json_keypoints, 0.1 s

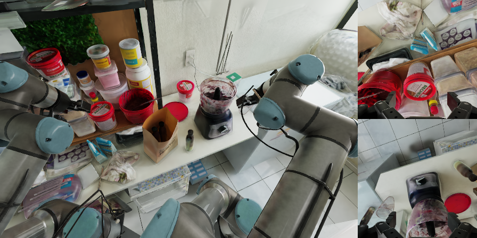R 376 -356 411, 47 2 -88, -3 100 0, 87. L 381 359 410, 47 0 -88, 2 100 1, 87. Camera -102 -31 907, 65 -3 -76, -5 -100 0
{"right": {"points": [319.8, -358.3, 516.9, 378.2, -409.9, 411.1, 374.8, -302.7, 411.3]}, "left": {"points": [324.0, 359.6, 516.0, 382.1, 413.1, 410.9, 379.7, 305.8, 409.8]}}

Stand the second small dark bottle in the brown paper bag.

{"right": {"points": [335.2, -373.7, 528.4, 392.2, -425.2, 421.7, 389.5, -318.0, 422.4]}}
